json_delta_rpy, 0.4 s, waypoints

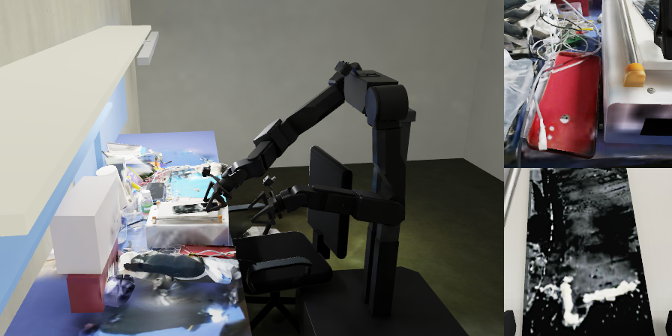R 600 105 122, 71 4 -71, 6 -100 0, 85. L 448 229 135, 94 0 -35, -1 -100 -2, 99. Camera 614 1724 848, -10 -93 -34, -99 11 0

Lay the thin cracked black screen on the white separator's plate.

{"right": {"position": {"x": -18.0, "y": 0.4, "z": 42.4}, "rotation": {"roll": 0.3, "pitch": 0.8, "yaw": 0.6}, "grip": 1.00}}
